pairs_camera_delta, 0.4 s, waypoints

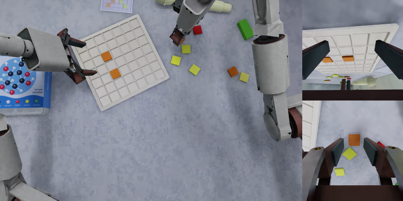R 89 -187 588, -7 12 99, 66 -74 14, 39. L -178 -120 587, 39 -7 92, -37 -93 8, 78. Camera 587, 6 -11 -99

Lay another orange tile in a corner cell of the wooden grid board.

R: position x=-1 y=+1 z=+11 rotation rx=+0.2 ry=+0.2 rz=+0.0 grip=+1 | L: position x=-1 y=+1 z=+2 rotation rx=-0.2 ry=-0.4 rz=+0.0
